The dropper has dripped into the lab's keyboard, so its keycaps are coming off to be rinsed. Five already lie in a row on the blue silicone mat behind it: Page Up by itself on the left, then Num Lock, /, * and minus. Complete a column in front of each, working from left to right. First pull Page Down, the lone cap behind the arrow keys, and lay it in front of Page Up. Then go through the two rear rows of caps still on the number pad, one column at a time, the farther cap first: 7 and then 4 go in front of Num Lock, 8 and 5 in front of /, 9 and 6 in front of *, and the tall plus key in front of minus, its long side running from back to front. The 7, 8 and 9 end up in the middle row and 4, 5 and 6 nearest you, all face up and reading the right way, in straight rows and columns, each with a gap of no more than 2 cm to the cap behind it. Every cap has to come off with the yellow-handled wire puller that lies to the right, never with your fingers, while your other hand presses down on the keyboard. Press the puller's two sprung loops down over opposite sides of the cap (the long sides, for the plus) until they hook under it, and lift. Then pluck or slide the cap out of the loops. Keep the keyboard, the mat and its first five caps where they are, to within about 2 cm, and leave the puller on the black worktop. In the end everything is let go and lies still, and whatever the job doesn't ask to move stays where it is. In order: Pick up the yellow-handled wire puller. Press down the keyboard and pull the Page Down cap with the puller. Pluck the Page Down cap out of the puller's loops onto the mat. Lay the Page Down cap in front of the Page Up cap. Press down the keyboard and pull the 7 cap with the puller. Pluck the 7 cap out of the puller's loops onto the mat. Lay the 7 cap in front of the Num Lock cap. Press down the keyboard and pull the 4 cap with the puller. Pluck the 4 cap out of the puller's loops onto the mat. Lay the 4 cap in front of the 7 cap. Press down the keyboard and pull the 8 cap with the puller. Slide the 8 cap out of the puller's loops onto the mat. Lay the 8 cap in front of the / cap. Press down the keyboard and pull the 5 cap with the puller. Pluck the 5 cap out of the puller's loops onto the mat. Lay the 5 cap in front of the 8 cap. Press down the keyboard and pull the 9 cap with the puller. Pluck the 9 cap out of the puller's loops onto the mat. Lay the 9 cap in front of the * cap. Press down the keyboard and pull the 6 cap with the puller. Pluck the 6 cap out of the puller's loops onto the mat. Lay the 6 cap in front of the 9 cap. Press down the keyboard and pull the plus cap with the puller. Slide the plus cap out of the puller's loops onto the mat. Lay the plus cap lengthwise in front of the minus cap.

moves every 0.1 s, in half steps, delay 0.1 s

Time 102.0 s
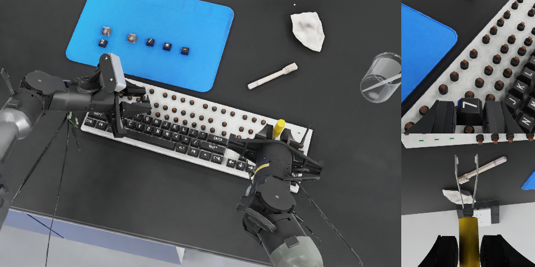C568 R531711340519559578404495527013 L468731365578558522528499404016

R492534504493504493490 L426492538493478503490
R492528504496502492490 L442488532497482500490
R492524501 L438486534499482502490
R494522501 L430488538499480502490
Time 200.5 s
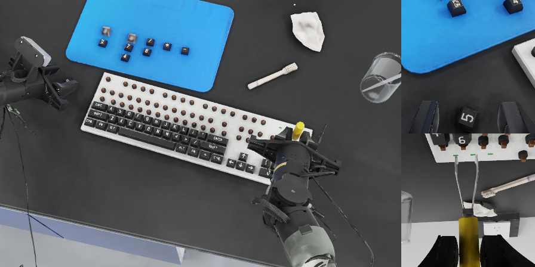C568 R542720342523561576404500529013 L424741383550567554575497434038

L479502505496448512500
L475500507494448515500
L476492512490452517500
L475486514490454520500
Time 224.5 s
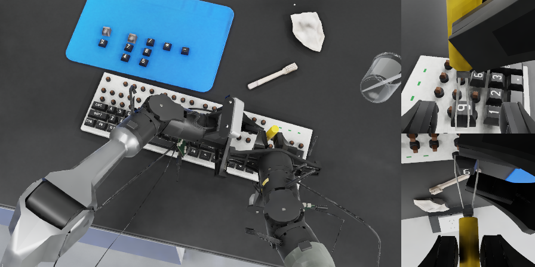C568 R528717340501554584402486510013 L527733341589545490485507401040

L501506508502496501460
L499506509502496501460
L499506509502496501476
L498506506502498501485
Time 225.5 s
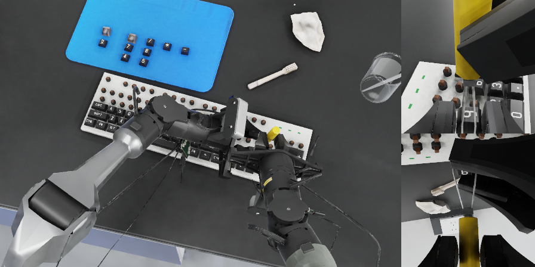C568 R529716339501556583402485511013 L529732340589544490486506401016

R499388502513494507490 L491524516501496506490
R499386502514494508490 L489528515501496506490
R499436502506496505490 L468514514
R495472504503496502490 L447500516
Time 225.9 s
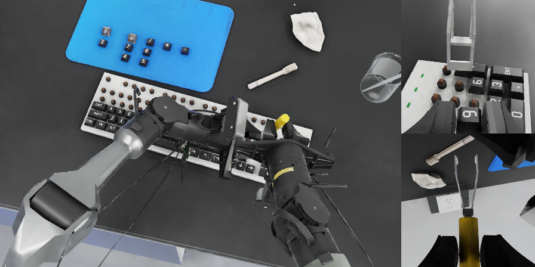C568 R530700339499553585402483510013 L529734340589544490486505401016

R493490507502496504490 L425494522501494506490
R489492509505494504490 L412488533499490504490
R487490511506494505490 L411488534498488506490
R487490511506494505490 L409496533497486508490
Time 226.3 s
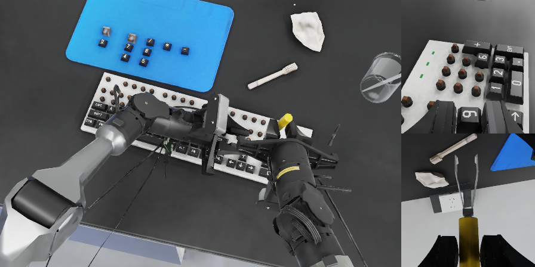C568 R531699338500554584402483511013 L518733343588546493490504401016

R487490511506494505490 L409502533497484508490
R487490511508494503490 L409506533496482509490
R487490511508494503490 L432508525497486508490
R491496509504496501490 L430510528499486509490
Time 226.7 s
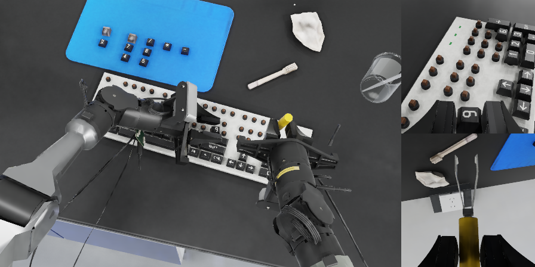C568 R531699338500554584402484511013 L505731349588548500499502400016

R494504508503498500490 L425512532497484510490
R498512506501500498490 L414514537496482512490
R495510506 L428514532496484509490
R498524506498500496490 L425514532496482509490
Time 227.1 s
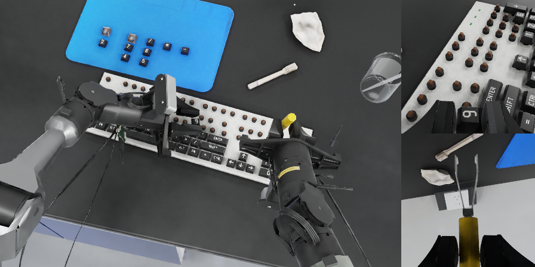C568 R533699338503553584402485513013 L494731353586551507507502400016

R504538505493504493490 L419514533495482511490
R509548504490508490490 L414514534495480511490
R505546504491504491490 L430514528493484510490
R505548504491504491490 L426514531493482510490
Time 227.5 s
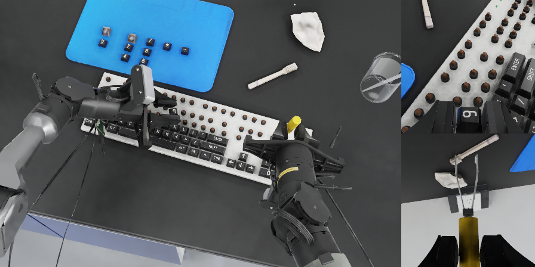C568 R536702338510556582403489519013 L483730359583554514516501401016

R508550503491506491490 L419516533493480510490
R510556503491508489490 L413514536495480511490
R508550503490506490490 L427514529496482509490
R505548504491504491490 L423516531495482511490
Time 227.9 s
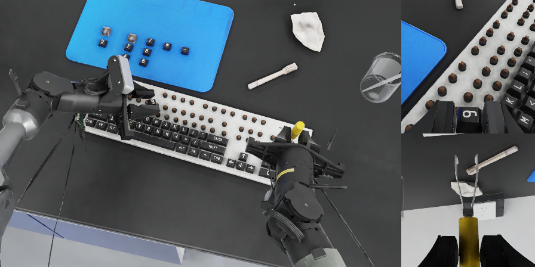C568 R539707337517558579404494526013 L472730364580556520525499403016

R503548502493502493490 L418514535495480511490
R505548504494502491490 L411514537495478511490
R503542502493502493490 L427510533497482510490
R498540503495500494490 L423506538497482510490
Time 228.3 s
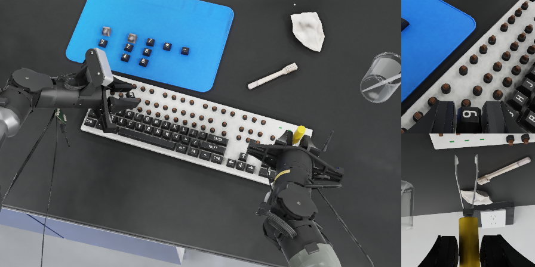C568 R540712337522560577404497529013 L461731368576560526534497406016

R498540503496498495490 L416506541497480510490
R498542503496498495490 L410508543496478512490
R496538502496496495490 L425514535496482509490
R493532503498496496490 L424526534496484509490
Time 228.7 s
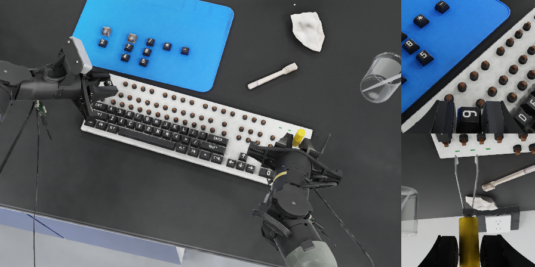C568 R541715337524560576405498531013 L450729374571562533543498410016

R492530504498494496490 L419538533495486506490
R490528503497494498490 L418544532495488506490
R490526503497494498490 L415548532495488506490
R490522503497494498490 L411550534497488508490
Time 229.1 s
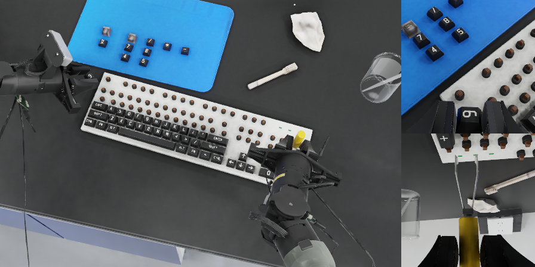C568 R541717337524560576405498532013 L439732379568564537549498413016

R493522503497494498490 L419548530497490508490
R493520503496494495490 L428552525498492506490
R493520503496494495490 L439556520498494506490
R493520503496496495490 L459558512496498505490
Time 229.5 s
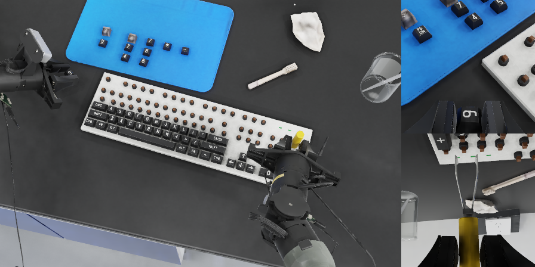C568 R541717337524560577405498531013 L427738383565565540554498416016

R493520503495496496490 L474556506
R493518503497496498490 L484550501
R496516502498496496490 L488546499
R496516502 L489542502
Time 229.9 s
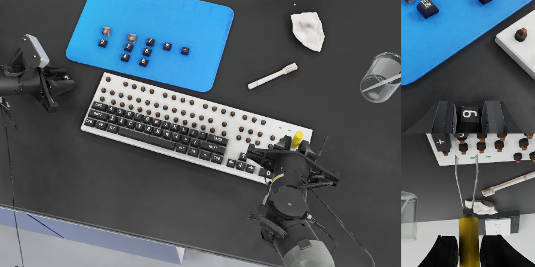C568 R540718337524560577405498531013 L425744384565566538553497415016

R496518502497496498490 L487542501
R496518502495496496490 L487536501
R496518502495496496490 L487528501
R496518502497496498490 L488524499498496503523
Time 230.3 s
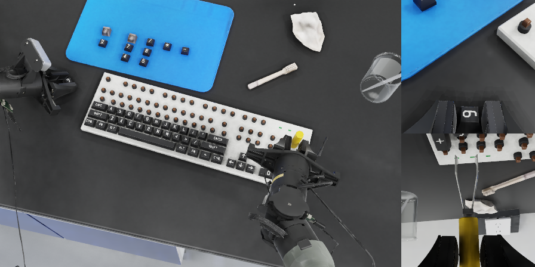C568 R541718337524560577405498531013 L425747384565565539553498415016

R496516502498496496490 L488524499498496503523
R496516502497496498490 L487524498498496503518
R496518502498496496490 L487524498495496504500
R496518502498496496490 L487524498495496504500
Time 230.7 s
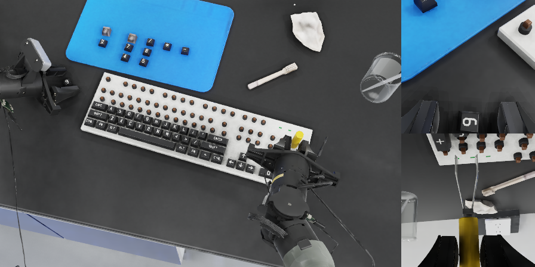C568 R541718337524560577405498531013 L425747384565565539553498415038

R496518502497496498490 L487524498495496504500
R494518501495496496490 L487524498496498505500
R494518501495494496490 L486506499496496505500
R494518501495496496490 L486486499496496505500
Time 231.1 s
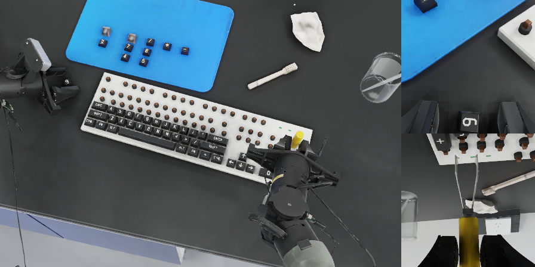C568 R541718337524560577405498531013 L425747384565565539553498415038

R495516504497496498490 L486476499496490505500
R495516504497496498490 L484464501499484504500
R495516504497496498490 L486474499499472504500
R495516504497496498490 L484492498499460504500
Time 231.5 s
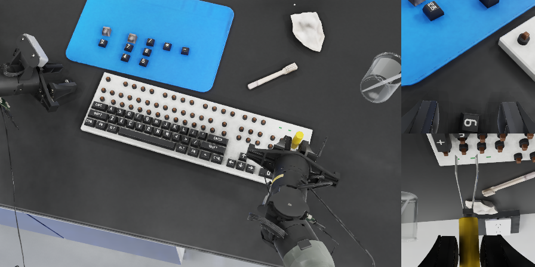C568 R541718337524560577405498531013 L424742384563565542557498418038

R495516504497496498490 L486504499499454504500
R495516504497496498490 L486508502499452504500
R496512502 L486508502499452504500
R496508502 L484510501499452504500
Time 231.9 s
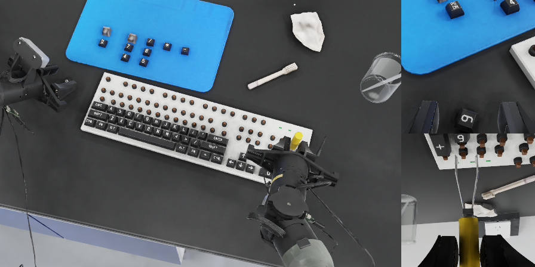C568 R540719337523561576405498530013 L424741383552566555574498433038

L482510502497452508500
L479510502493452513500
L476504510491454516500
L473498513489456519500
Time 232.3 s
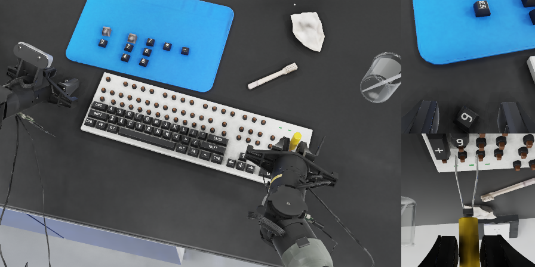C568 R540720337523561576405499530013 L423741383536568564589497454038

L474494516488460521500
L478484524490460520500
L481478526500460517500
L485476524505460514500
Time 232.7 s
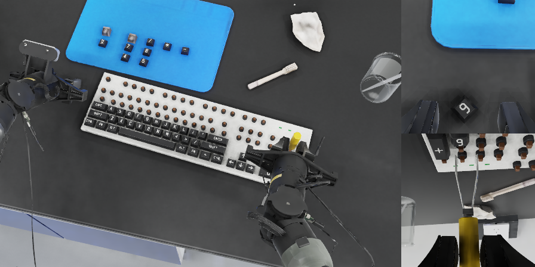C568 R540720337523561576404499530013 L423741382518578559596497474038

L491480523512462511500
L495478524516464509500
L501478523526466509500
L505480521530472509500
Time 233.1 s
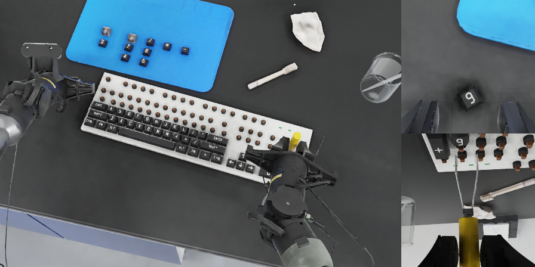C568 R540720337523561576404499529013 L422742380500582557600500500038

L506482522529488508500
L510486520530490509500
L510488517532490513500
L511486515534482515500
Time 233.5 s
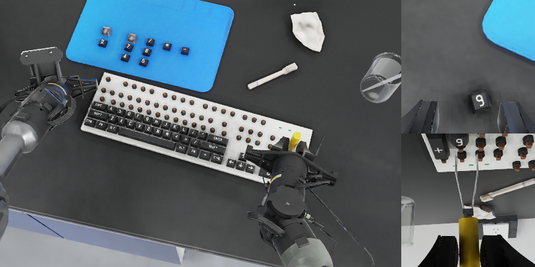C568 R540720337523561576404499529013 L421741380485576564598502520038

L511486513533480516500
L509486514524476515500
L505492514515472516500
L502492514508472516500
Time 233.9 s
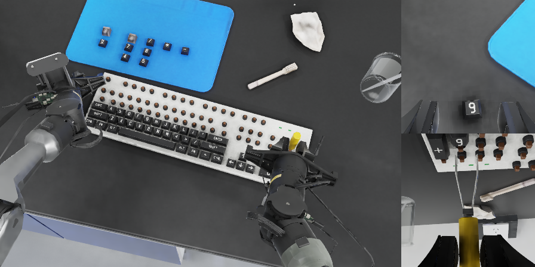C568 R540720337523561576404499529013 L423739380470566569592500539038

L500486517507474515500
L498488516505486516500
L495490516505498516500
L494492518504508518500
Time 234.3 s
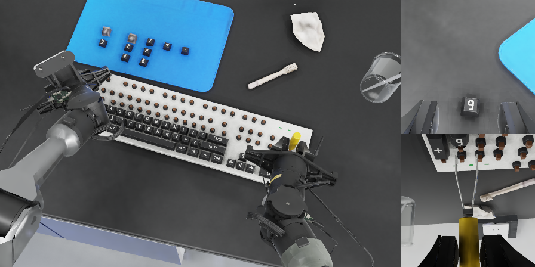C568 R540720337523561576404499529013 L424739379458565563583500555038

L495492521505512516500
L495490521505512516500
L494490523505512516500
L494490523505512516500
L495490524507512517500
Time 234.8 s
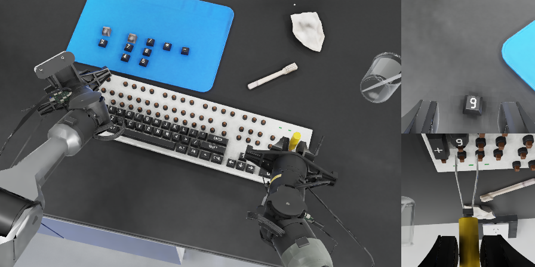C568 R540720337523561576404499529013 L424739379457565562583500556038

L495490524507512517500
L494490523507512517500
L495488524506514519500
L495488524506514519500
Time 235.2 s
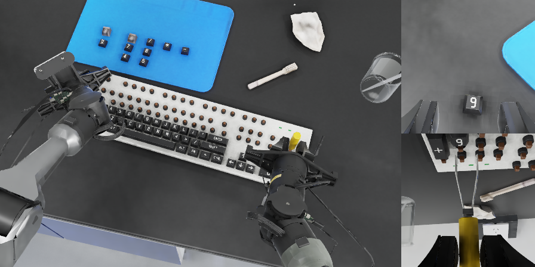C568 R540720337523561576404499529013 L424739379457565562582500557038

L494488523506514519500
L495488524506514519500
L495488524506514519500
L495488524506514519500
L495488524506514519500
L495488524506514519500
L495486521504512518500
L496486519505512514500
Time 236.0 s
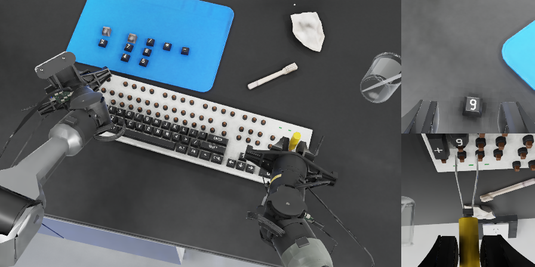C568 R540720337523561576404499529013 L424739380457564563583502556038

L497486515505510511500
L496486512505508511500
L496488512505508511500
L496488512503508510500
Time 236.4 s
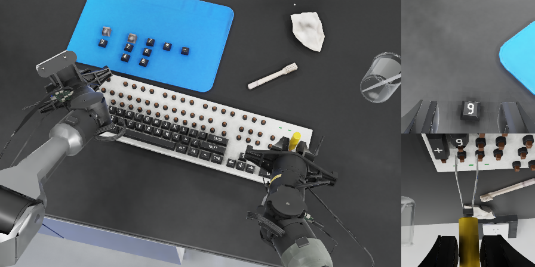C568 R540720337523561576404499529013 L424739380457563564584502555038

L496488512503508510500
L497488510503508510500
L493498517504510508500
L488506523504514508500
L485516528504518508500
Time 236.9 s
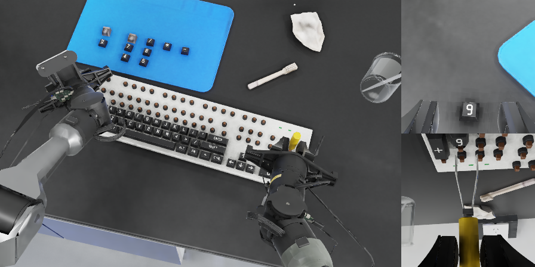C568 R540720337523561576404499529013 L424739381457563565585502553038

L482522529503518507500
L483528520501514508500
L489528512501510508500
L491526506501506508500
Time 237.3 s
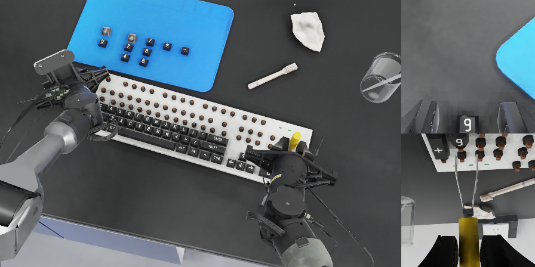C568 R540720337523561576404499529013 L422744384461563567587502549038

L495526504501506508500
L495524504501506508500
L496524502501506508500
L496522499499506509500
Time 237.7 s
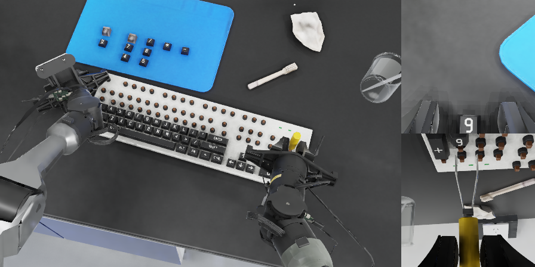C568 R540720337523561576404499529013 L421747385461562568587501549038

L497520498497506508500
L495520496496508509462
L495520496496508509462
L494520495496506509477
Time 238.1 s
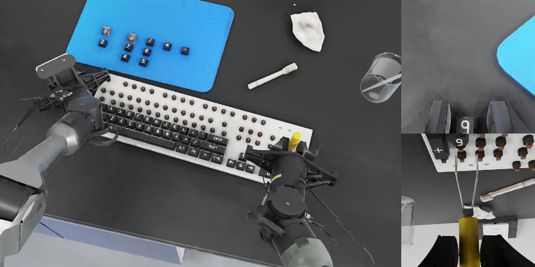C568 R540720337523561576404499529013 L422747385461561569587500549020

L492520494496506509485
L492520494496506509485
L492520494493506510485
R504506498501500498490 L494504495494506508490
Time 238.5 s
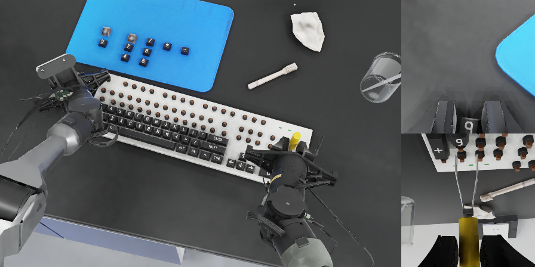C568 R540720337523561576404499529013 L422747385461561569587500549016

R505514496501500496490 L494488495494506508490
R505514496 L510468500494512508490
R502512497 L526450509495518506490
R502508497 L550442519498526503490
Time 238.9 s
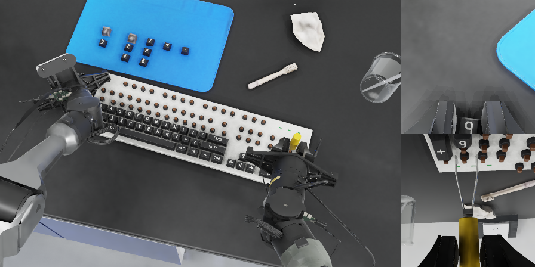C568 R540721337524560577404501529013 L422746384462563568588502547016

R502504497 L572438530500534500490
R502504497 L583444533500538500490
R502504497 L587446533500540500490
R502504497 L589446534503540500490
